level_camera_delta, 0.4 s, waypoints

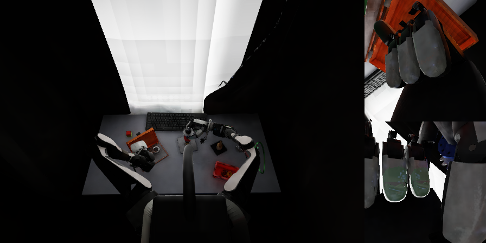R 36 1042 583, -75 -20 -63, 65 0 -76, 21, tips 37 93 75, 40 49 83, 18 74 8, 34 71 -5, 48 69 -18. L -246 1140 490, 33 91 24, -57 0 82, 38, tips 29 -101 90, 32 -40 97, 16 -73 20, 28 -76 2, 48 -71 -4. Camera 1170, 0 83 55, 100 0 0

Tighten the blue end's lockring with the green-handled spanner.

R500500500500500500488t500500500i500500500 L500511500500501500498t500501500i500500500m500500500
